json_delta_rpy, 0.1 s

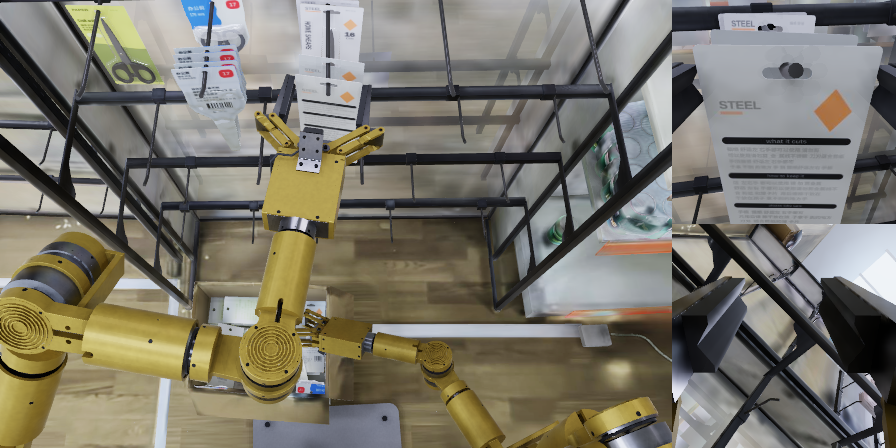R 328 99 599, 28 93 -24, -61 36 70, 44. L 516 -55 1239, 96 -20 -18, -20 -98 0, 89. Camera 68 -50 1909, 35 -1 -94, -5 -100 -1

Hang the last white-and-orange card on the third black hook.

{"right": {"grip": 0.49}, "left": {"position": {"x": 0.3, "y": 0.2, "z": -0.7}, "grip": 1.00}}
